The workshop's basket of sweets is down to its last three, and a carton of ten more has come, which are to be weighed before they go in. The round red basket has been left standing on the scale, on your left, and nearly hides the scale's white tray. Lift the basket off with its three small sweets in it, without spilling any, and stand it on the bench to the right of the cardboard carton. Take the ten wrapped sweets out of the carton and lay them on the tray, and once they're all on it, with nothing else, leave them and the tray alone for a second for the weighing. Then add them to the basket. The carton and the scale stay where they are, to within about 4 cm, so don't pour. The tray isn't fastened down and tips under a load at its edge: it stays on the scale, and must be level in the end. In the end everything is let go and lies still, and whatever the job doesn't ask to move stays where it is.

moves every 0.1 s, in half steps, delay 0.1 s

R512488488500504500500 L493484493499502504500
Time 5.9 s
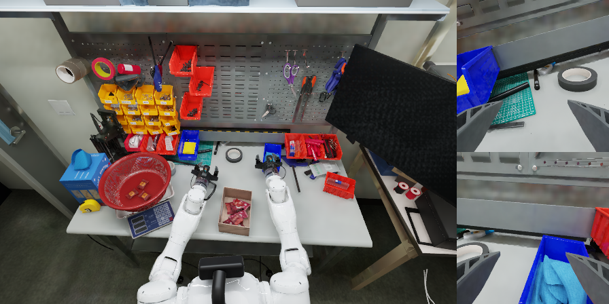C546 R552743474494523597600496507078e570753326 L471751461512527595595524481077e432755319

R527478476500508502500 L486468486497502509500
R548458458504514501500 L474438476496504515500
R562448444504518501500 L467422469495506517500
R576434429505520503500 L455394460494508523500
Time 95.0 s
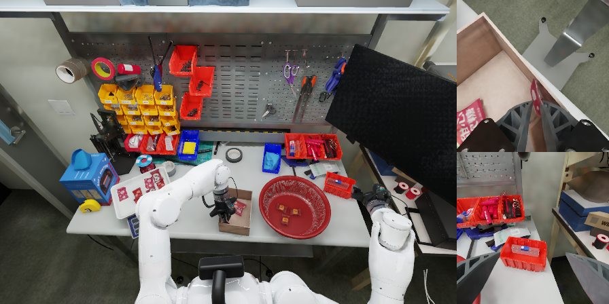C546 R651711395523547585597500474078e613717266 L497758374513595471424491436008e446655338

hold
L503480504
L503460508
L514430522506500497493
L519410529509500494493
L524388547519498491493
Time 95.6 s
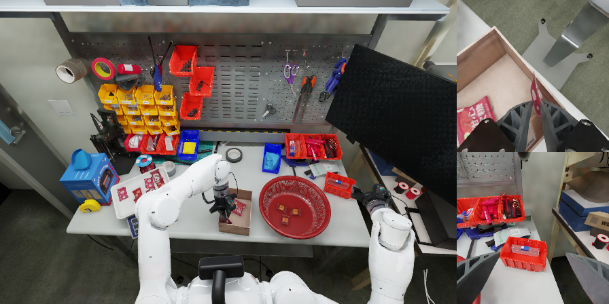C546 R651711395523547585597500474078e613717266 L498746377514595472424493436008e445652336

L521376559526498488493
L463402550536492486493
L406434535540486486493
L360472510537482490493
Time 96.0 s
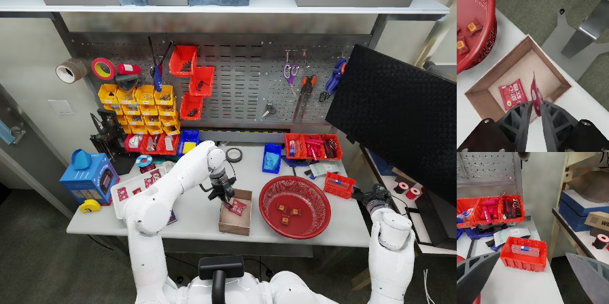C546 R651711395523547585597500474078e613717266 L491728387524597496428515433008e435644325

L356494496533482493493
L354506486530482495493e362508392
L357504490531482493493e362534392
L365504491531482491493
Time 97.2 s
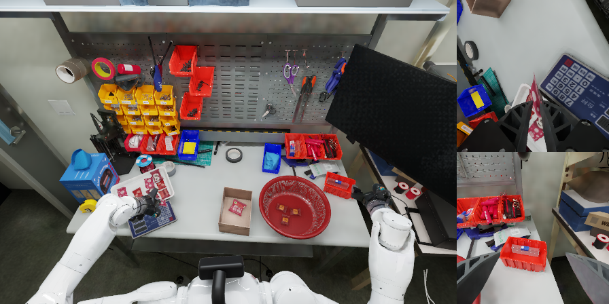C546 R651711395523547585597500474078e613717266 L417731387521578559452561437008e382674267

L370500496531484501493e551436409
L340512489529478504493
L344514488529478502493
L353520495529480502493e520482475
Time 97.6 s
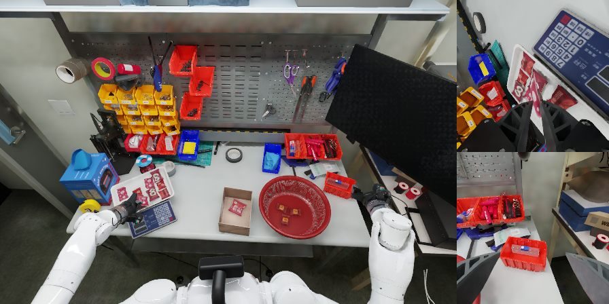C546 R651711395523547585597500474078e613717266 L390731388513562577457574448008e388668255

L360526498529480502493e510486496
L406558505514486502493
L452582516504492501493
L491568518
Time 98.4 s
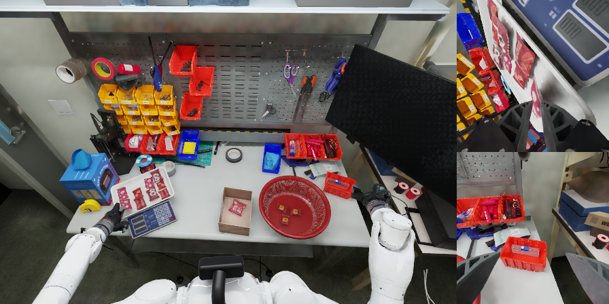C546 R651711395523547585597500474078e613717266 L371747391505551586461580454008e385670258

hold
L498496502
L498496502
hold
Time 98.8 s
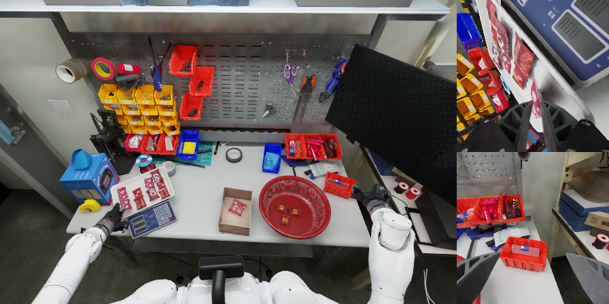C546 R651711395523547585597500474078e613717266 L371746391505551586461580455008e385670259

hold
hold
L498498500500500500531
L498500500500500500531
L499498496500500500523
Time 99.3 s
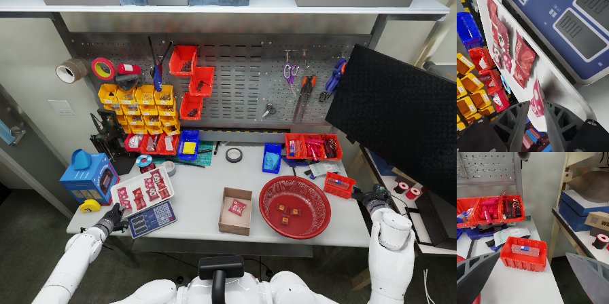C546 R651711395523547585597500474078e613717266 L370746391504551586461580455032e385669258

L501498494500500500506
L500490476
L502480459
L497466444
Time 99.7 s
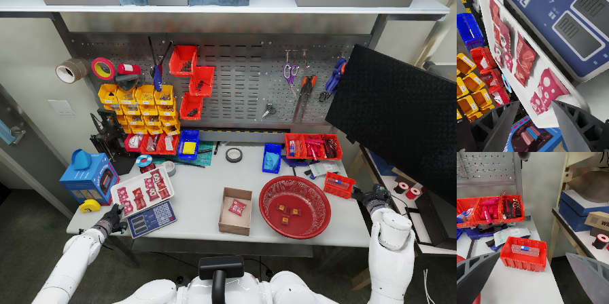C546 R651711395523547585597500474078e613717266 L370743387504551586460580455038e388666256

L498456438
L496472460e533460481
L498492486e514478500
L504506497
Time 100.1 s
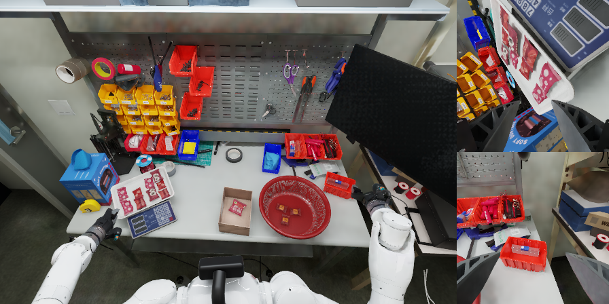C546 R651711395523547585597500474078e613717266 L369738379504551586461580455038e394660251

hold
hold
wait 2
L518496501496500501539
L537492504492500501539
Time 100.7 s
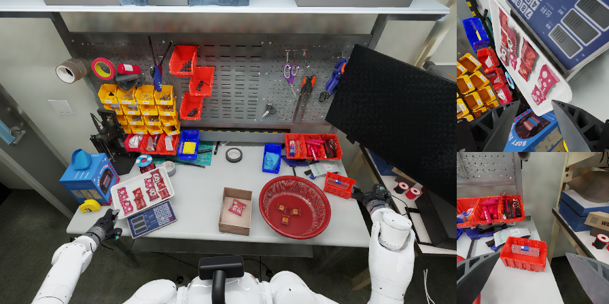C546 R651711395523547585597500474078e613717266 L370738379504552585461579453051e395659251

L568482510488502502525
L587478513484502502507
L612472517478504503500e532448521
L626472519474504504500e534440537
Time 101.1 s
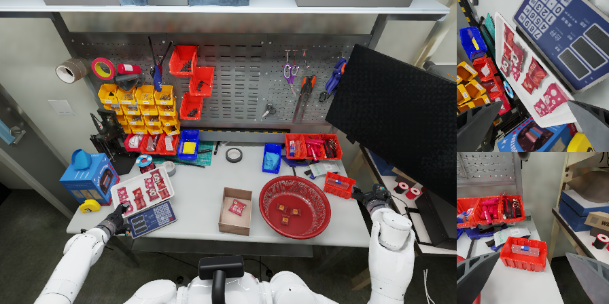C546 R651711395523547585597500474078e613717266 L386734381503562579461573444077e398653253

L637480519473504506500
L643486518473504506500
L647492520473506506500
L645496520473506506500e536444600
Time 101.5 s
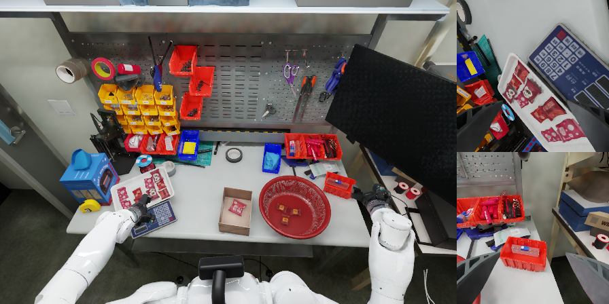C546 R651711395523547585597500474078e613717266 L413731384501576565460559430077e404643265

L643504520473504506500e554440613
L637512521471504509500
L641520520471504507500
L639524523472504504500
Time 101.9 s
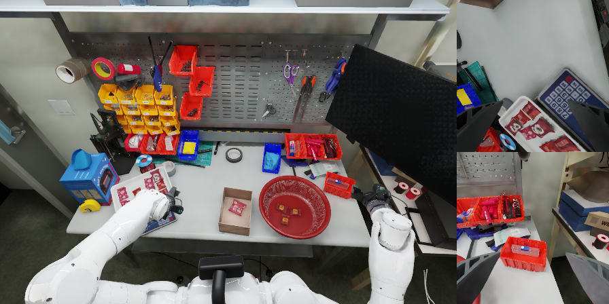C546 R651711395523547585597500474078e613717266 L441732387498588548458542420077e415634286

L637530521472504504500
L635532521472502504500
L637534521473502506500e590524622
L637534523472502504500e589540618
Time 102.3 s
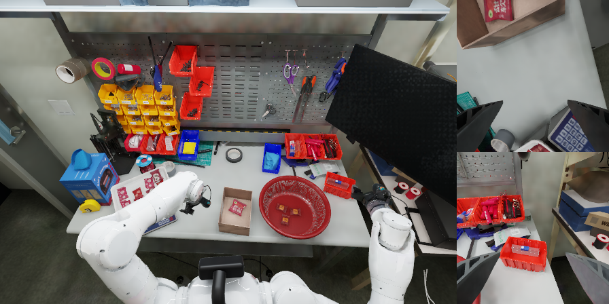C546 R651711395523547585597500474078e613717266 L467738391495596529456524413077e434634309

L639534521474502502500
L633532522474502502500
L614528517478502501500
L596524517484500501500
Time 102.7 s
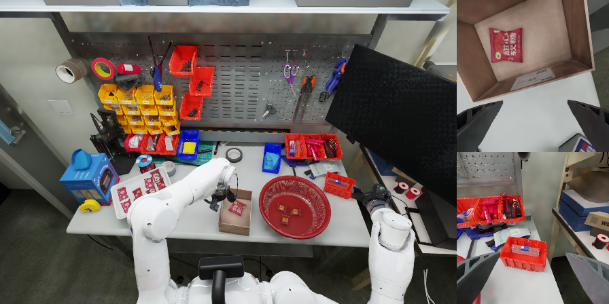C546 R651711395523547585597500474078e613717266 L493744393493599511455506411077e452643327

L567518514488500502500
L548512511492500501500e536546533
L524506508e511526519
L513502504
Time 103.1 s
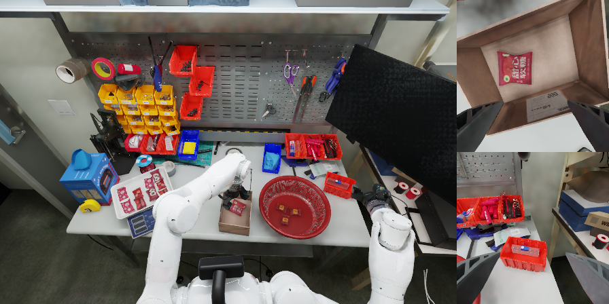C546 R651711395523547585597500474078e613717266 L503747395492600504456500410077e461652334

hold
hold
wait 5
L505514505
L512528510
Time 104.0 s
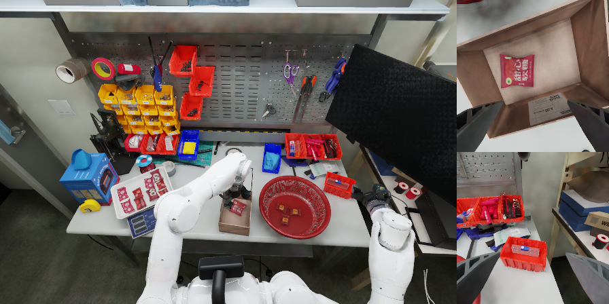C546 R651711395523547585597500474078e613717266 L503747396492600504456500410077e463654336

L519552517
L524566523
L528580524
L530588526
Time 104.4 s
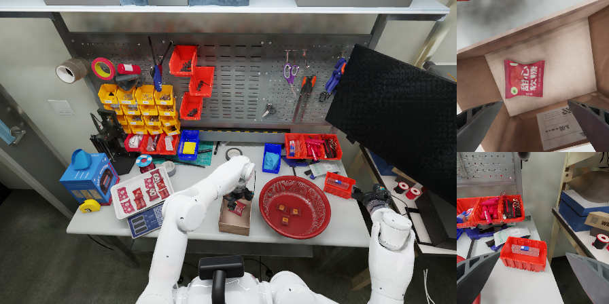C546 R651711395523547585597500474078e613717266 L508759400492600505455501410077e466662340

L519582515e509568531
L507572505e494554525
L510552496
L504536497
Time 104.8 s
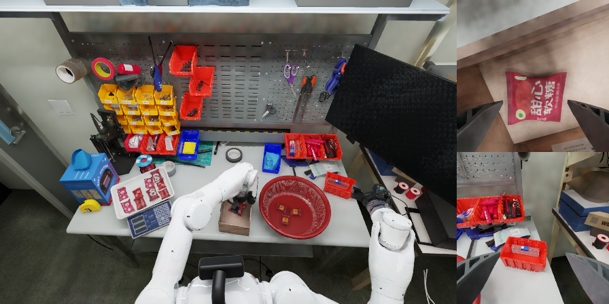C546 R651711395523547585597500474078e613717266 L511773402492600504455500410077e469672344

L500516502
L498506500
L496502501
L496502501
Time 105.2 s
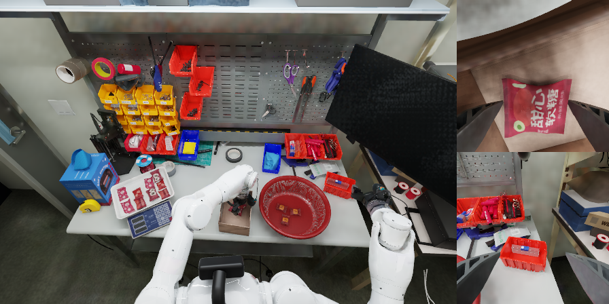C546 R651711395523547585597500474078e613717266 L511774402492600504456501410077e469674345

L496502501
L496502501
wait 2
L498502500500500500460
L498502500500500500460
L498502500500500500460
L498502500500500500460
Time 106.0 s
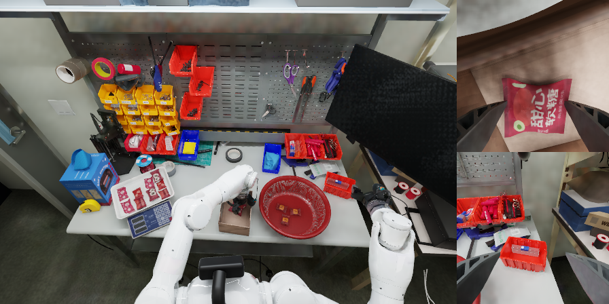C546 R651711395523547585597500474078e613717266 L511774402492600504456501410067e469674345

L498502500500500500460
hold
L498480500
L498460498
L500422498502500498490
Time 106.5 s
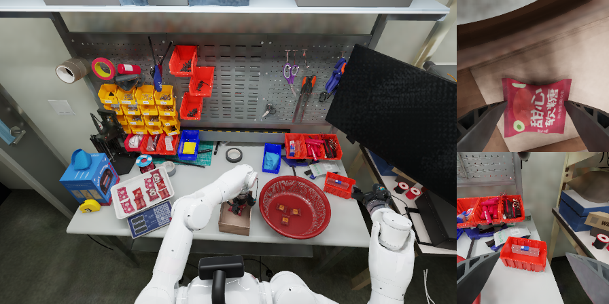C546 R651711395523547585597500474078e613717266 L510771402492600504456500410066e467671343

L501398496505500495490
L486374498511498494490
L469362497513494494490e434412464
L423394510514484496490e412428469
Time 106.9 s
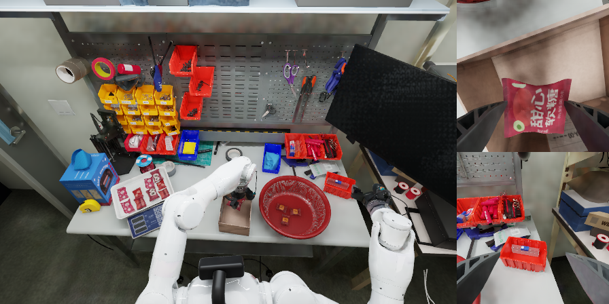C546 R651711395523547585597500474078e613717266 L507749401494599509458506410066e460659339

L385434518512476498490
L358468522510472502490
L354480525509472503490
L352488525508470501490
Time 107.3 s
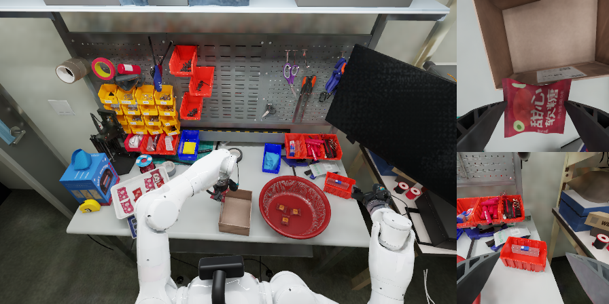C546 R651711395523547585597500474078e613717266 L481741405491598515474513404066e443650333

L350488527508470501490
L352488525508470501490
L352488527510470500490e424506480
L352488527510470500490e426512479
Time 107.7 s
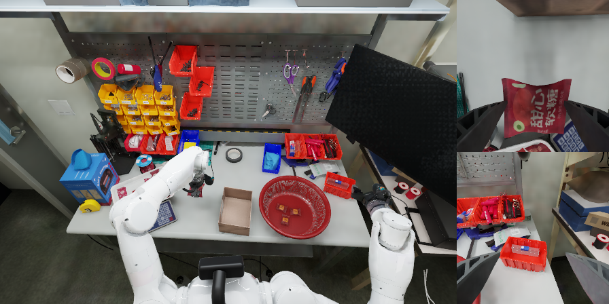C546 R651711395523547585597500474078e613717266 L451739411486597520495519402066e428648329

L356490525510470500490
L354490527510470500490
L352486527510470498490
L351486529512470498490
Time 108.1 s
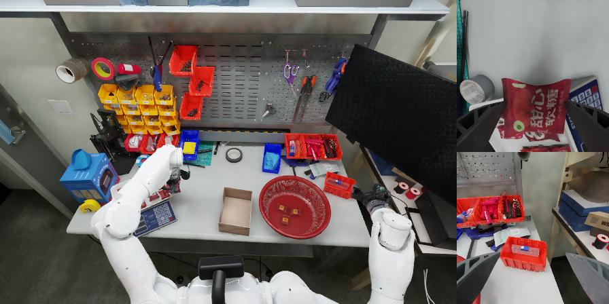C546 R651711395523547585597500474078e613717266 L422737416482596523514525404066e416651326

L350488527512470500490
L350490527512472500490e455536497
L350490527512472498490e458542503
L360502526514472496490
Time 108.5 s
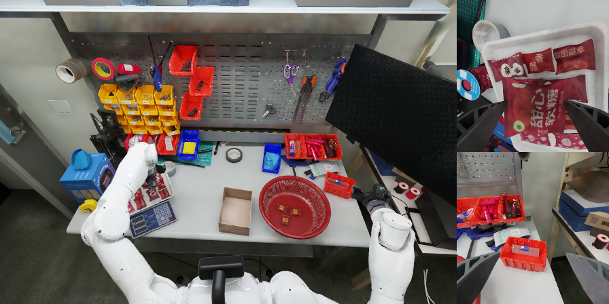C546 R651711395523547585597500474078e613717266 L392735421477594527533533412066e409657325

L365508527514472498490
L404540521508482499490
L442570517504490499490
L479572507
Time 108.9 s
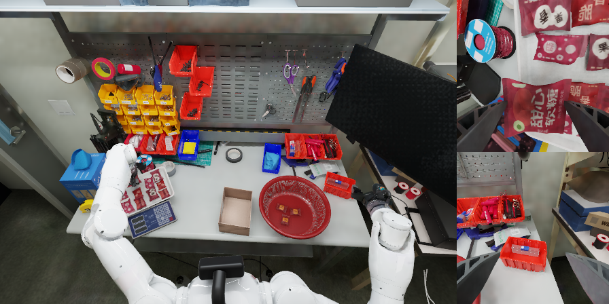C546 R651711395523547585597500474078e613717266 L372742426473592530544539419066e405664327

L494554501
L502524502
L504508501
hold
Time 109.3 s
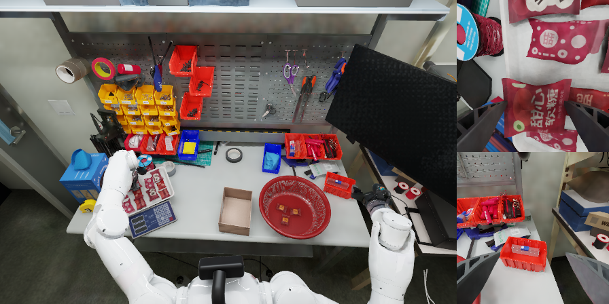C546 R651711395523547585597500474078e613717266 L371749426473592529544538419066e404668329

hold
L502498502
L502498502
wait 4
L500498500500500500514
L500498500500500500512
L502482498500500498510
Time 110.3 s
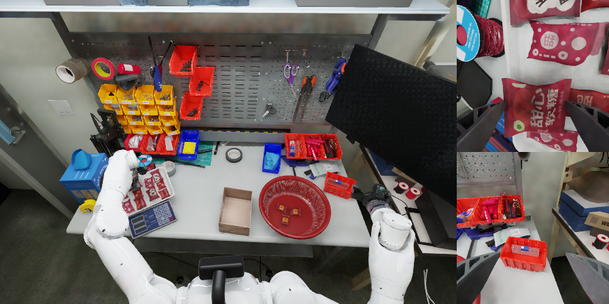C546 R651711395523547585597500474078e613717266 L371748426474592529545539419075e404668328

L503464495
L503440495507482495500
L505428493511468490500
L507448495517450481500
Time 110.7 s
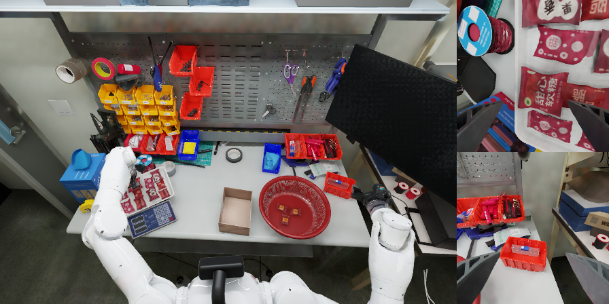C546 R651711395523547585597500474078e613717266 L372739424475592529556539427077e403666327

L502472500523436476500
L499490496522432474500
L501494496522432472500
L503496495524430470500
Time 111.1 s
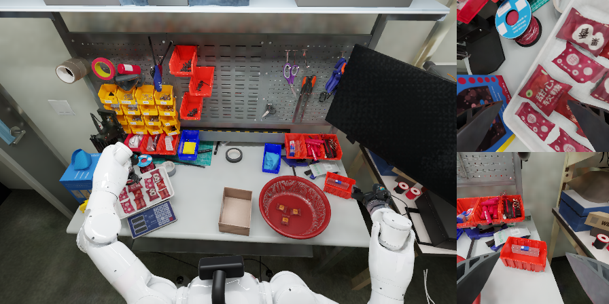C546 R651711395523547585597500474078e613717266 L372734425476591533589534470077e401664323

L503496493522430470500
L488490490522420470500e545432491
L479486485523406468500e536442486
L475486482523404466500e530452485
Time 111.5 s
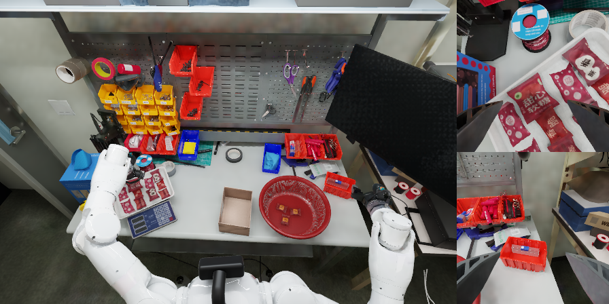C546 R651711395523547585597500474078e613717266 L376734426481591537598520501077e403659321

L476488477521406464500e524460484
L478492473515418469500e518468487
L480496473510432476500e510478488
L482498478504458485500
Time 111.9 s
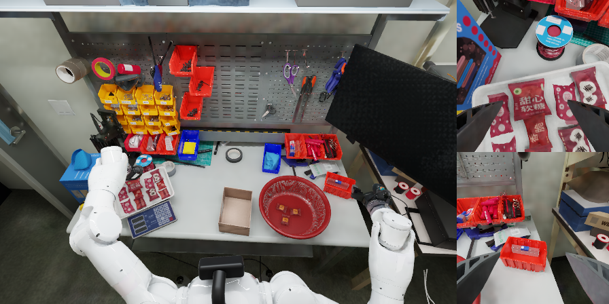C546 R651711395523547585597500474078e613717266 L374733425481590538591501543077e405655320

L490500487499486496500
L496498499
hold
hold
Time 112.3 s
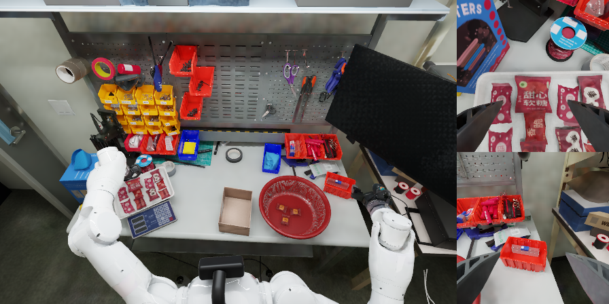C546 R651711395523547585597500474078e613717266 L373733423480591537588499548077e406654319

hold
hold
hold
hold
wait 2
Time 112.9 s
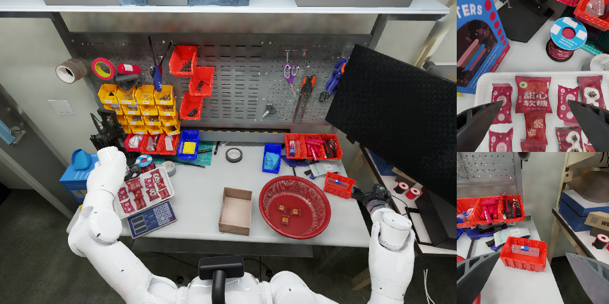C546 R651711395523547585597500474078e613717266 L373733423480591537588500548077e406654319

hold
hold
hold
hold
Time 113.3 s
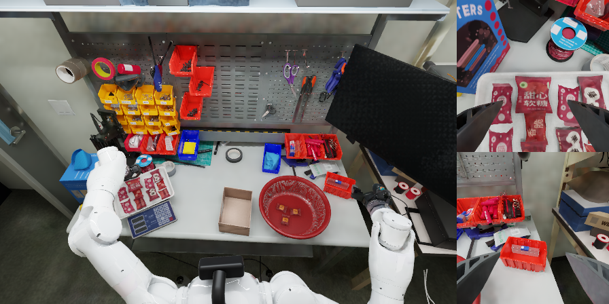C546 R651711395523547585597500474078e613717266 L373733423480591537588500548077e406654319

hold
hold
hold
hold
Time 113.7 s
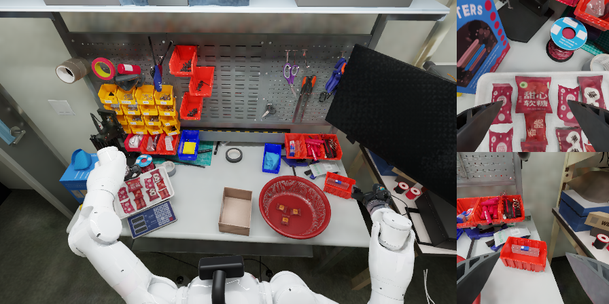C546 R651711395523547585597500474078e613717266 L373733423480591537588500548077e406654319

L497516505
L495534509
L494560513500498500500
L492576515
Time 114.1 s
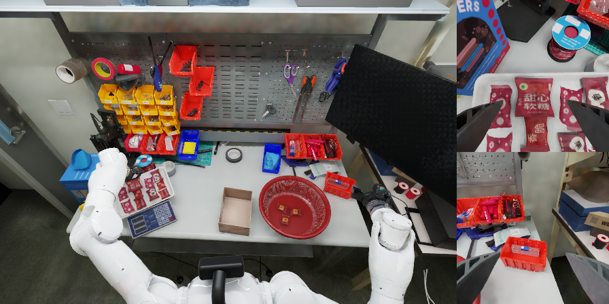C546 R651711395523547585597500474078e613717266 L371738425479590538587500549077e405657321

L493582509e478544516
L496576503e473542508
L504556501
L508542499
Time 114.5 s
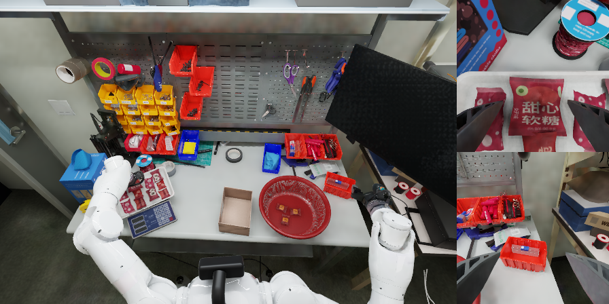C546 R651711395523547585597500474078e613717266 L370752427479590537587500549077e402662323

L504520499
L504508499
L504502499
L504502499
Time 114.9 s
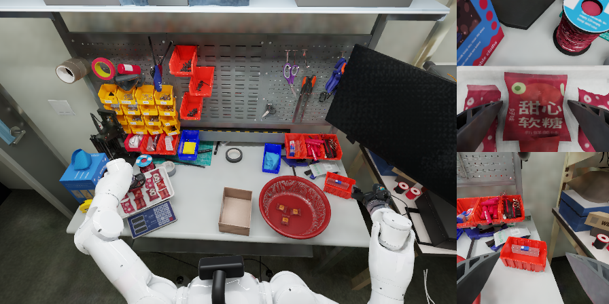C546 R651711395523547585597500474078e613717266 L370754427479590537587500549077e402664324

hold
L502502500
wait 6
L502502498500500500460
L502500500500500500460
L502500500498500500460
L502500500498500500460
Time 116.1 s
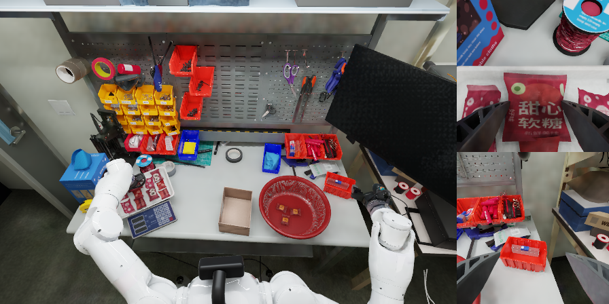C546 R651711395523547585597500474078e613717266 L370754427479591537587500549059e402664324

L502500500500500500460
L502500500500500500460
hold
hold
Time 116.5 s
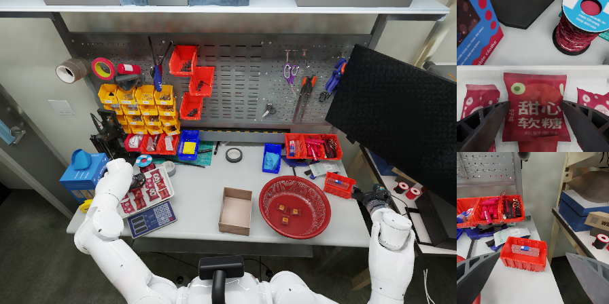C546 R651711395523547585597500474078e613717266 L371754427479591537587500549059e402663323

hold
L502480498502500502490
L503458495505500503490
L515422494511502504490
L529402491513506506490
L575414486511516504490e477466433
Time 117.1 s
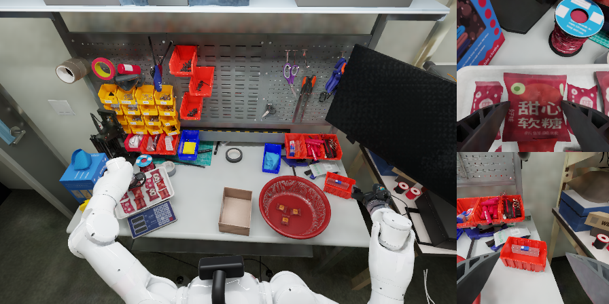C546 R651711395523547585597500474078e613717266 L375744424478589541588500547059e400658317

L608434481509522505490e478476437
L643464482508528499490
L647482479506530499490
L646494475502530500490
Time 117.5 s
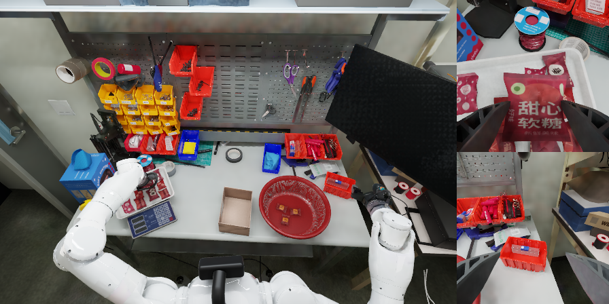C546 R651711395523547585597500474078e613717266 L400737419485587547595500531058e399653308

L644494477502528500490
L647494479502528502490e502498502
L646496477502530502490e501504508
L652498476502532500490
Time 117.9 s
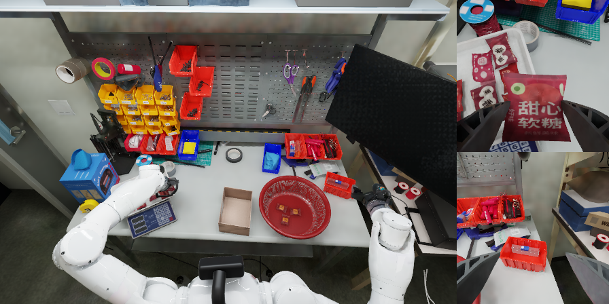C546 R651711395523547585597500474078e613717266 L430737414495587549599500511058e401650308

L648498475502530500490
L648498477502530500490
L646500477502530502490e532496537
L648500477502530502490e533502543
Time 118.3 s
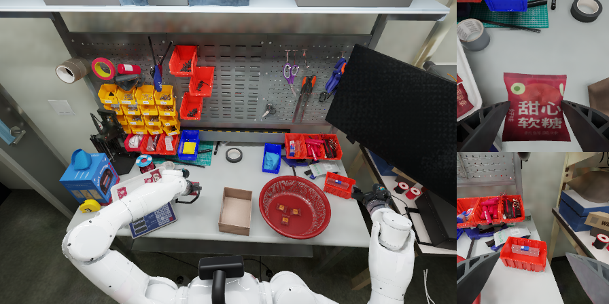C546 R651711395523547585597500474078e613717266 L459737409505587549599500490058e407648313

L652500474502530500490
L650500474502530500490
L650500476500530500490
L649500479502528500490e557512556
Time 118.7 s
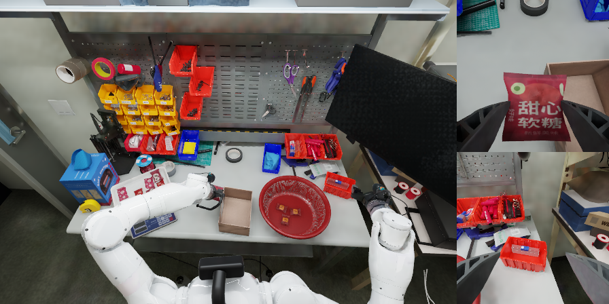C546 R651711395523547585597500474078e613717266 L489738403515587547595500469058e417648322

L649498479502528500490e558522560
L652502474500530498490
L652500476502530500490
L650500478502530500490
